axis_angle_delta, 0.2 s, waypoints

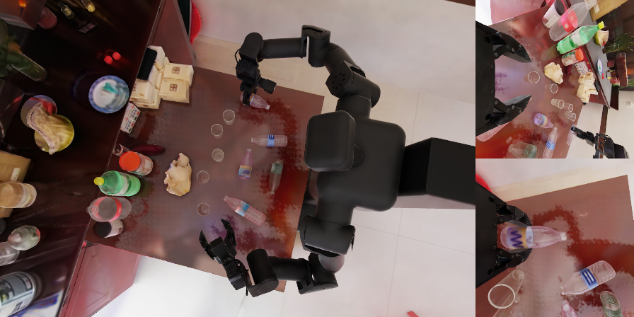R 345 -321 51, -11 11 -99, 24 97 8, 56. L 357 315 220, 54 -50 -68, -72 -69 -6, 85. Camera 275 207 1349, 4 -16 -99, -97 -24 0

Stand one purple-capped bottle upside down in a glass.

right position: 0.9 1.2 1.5; rotation: 0.42 -0.79 -0.45 2.3; gripper: 1.5
left position: -0.6 -2.0 -0.8; rotation: 0.35 0.22 -0.91 3.7; gripper: 8.4
